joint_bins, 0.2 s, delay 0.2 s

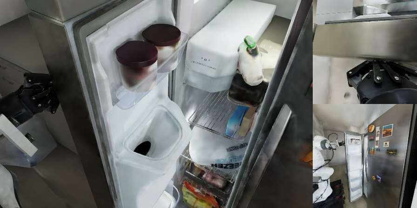R joints 61 -12 12 -109 -99 83 3, 375 366 507, 90 -38 21, 19 -8 -98, 0. Camera 41 -87 905, 63 38 -68, 51 -86 0

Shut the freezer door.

128 114 122 117 129 133 125 0
